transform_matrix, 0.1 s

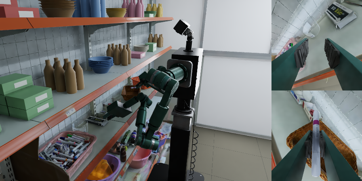R 459 -344 134, 64 52 -57, 76 -50 41, 15. L 410 334 136, 79 9 -61, -35 -75 -56, 32. Camera -225 1396 779, 35 -87 -34, -93 -37 0
right matrix: 0.068 0.763 0.642 0.459 0.696 -0.498 0.517 -0.344 0.714 0.412 -0.565 0.134; gripper: 0.015
left matrix: 0.507 -0.347 0.789 0.410 -0.651 -0.755 0.087 0.334 0.565 -0.557 -0.608 0.136; gripper: 0.032

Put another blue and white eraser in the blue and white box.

right matrix: 0.105 0.752 0.650 0.459 0.687 -0.528 0.500 -0.357 0.719 0.395 -0.572 0.134; gripper: 0.000
left matrix: 0.542 -0.316 0.779 0.411 -0.622 -0.774 0.119 0.348 0.565 -0.549 -0.616 0.136
